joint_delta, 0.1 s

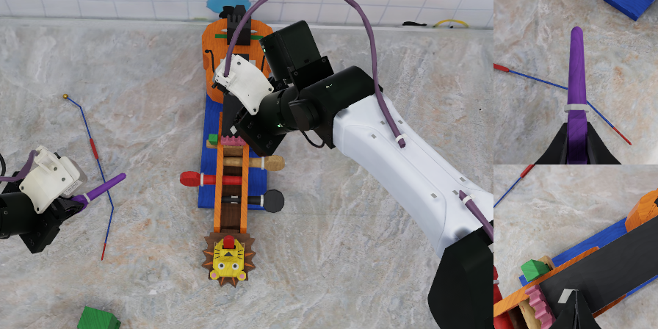R joints 31 119 105 -43 -18 -23, 432 6 152, 31 52 -80, 86 -52 0, 0. L joints 7 82 46 -28 33 50, 321 255 90, 45 -49 -75, -76 -65 -2, 11. Camera 1 8 841, 47 -2 -88, 1 -100 2

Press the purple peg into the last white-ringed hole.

R500515488469509500500 L454590583348598732489
